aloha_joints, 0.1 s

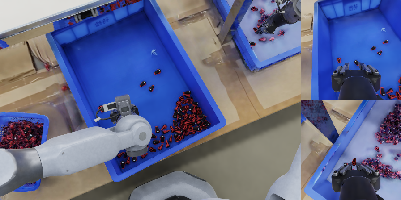R joints -135 -45 35 45 99 -11 -55, 556 -579 58, 25 16 -96, 54 -84 0, 16. L joints 143 67 -89 -112 -146 -5 -66, 466 24 82, 49 0 -87, -13 -99 -7, 35. Camera 195 26 1132, 24 -10 -97, -38 -92 0
[2.490, 1.176, -1.549, -1.957, -2.554, -0.087, -1.157, 0.39, -2.364, -0.779, 0.616, 0.782, 1.722, -0.185, -0.965, 0.18]

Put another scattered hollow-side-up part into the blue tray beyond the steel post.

[2.560, 1.208, -1.586, -1.891, -2.615, -0.185, -1.176, 0.41, -2.489, -0.807, 0.666, 0.677, 1.760, -0.175, -0.974, 0.00]
